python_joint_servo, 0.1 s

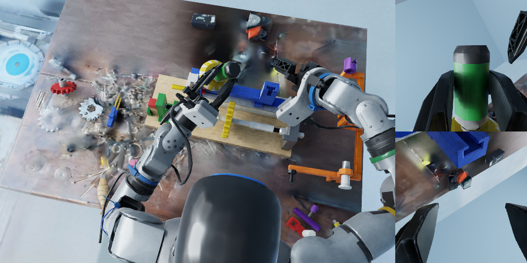R joints -86 -63 63 7 -24 -28 40, 385 -79 176, 58 42 -70, 5 83 55, 65. L joints -17 26 -12 -29 3 7 -7, 330 48 220, 78 -52 36, -31 -81 -49, 31. Camera -1 41 859, 31 6 -95, 19 -98 0
right.servo_j([-1.499, -1.108, 1.098, 0.128, -0.427, -0.486, 0.701])
right.gripper.move(0.065)
left.servo_j([-0.302, 0.456, -0.216, -0.508, 0.058, 0.128, -0.127])
left.gripper.move(0.031)

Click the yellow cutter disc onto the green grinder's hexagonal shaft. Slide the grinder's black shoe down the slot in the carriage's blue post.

right.servo_j([-1.522, -1.170, 1.136, 0.196, -0.487, -0.682, 0.705])
right.gripper.move(0.064)
left.servo_j([-0.330, 0.447, -0.345, -0.557, 0.253, 0.240, -0.071])
left.gripper.move(0.016)
